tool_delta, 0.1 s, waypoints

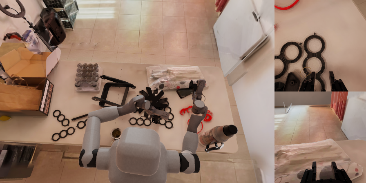R 447 1087 593, 15 31 94, 99 0 -16, 35. L 163 1194 308, 48 84 -26, -48 0 -88, 31. Camera 1242, 0 91 42, 100 0 0

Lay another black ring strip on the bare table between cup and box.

R500501499500500500501 L498499503499499500501
